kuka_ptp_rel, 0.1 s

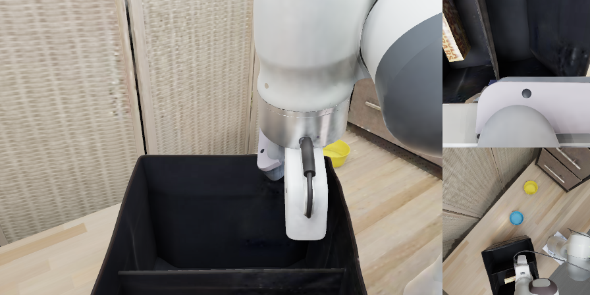R joints 36 -42 28 -161 7 115 47, 161 248 284, 10 -21 -97, 76 -61 21, 53. Camera -70 511 566, 72 -45 -52, -53 -85 0

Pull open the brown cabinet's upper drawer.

PTP_REL {A1 -0.97, A2 -1.19, A3 -0.48, A4 -0.59, A5 -1.46, A6 -1.20, A7 -0.05}
GRIP(54.4)
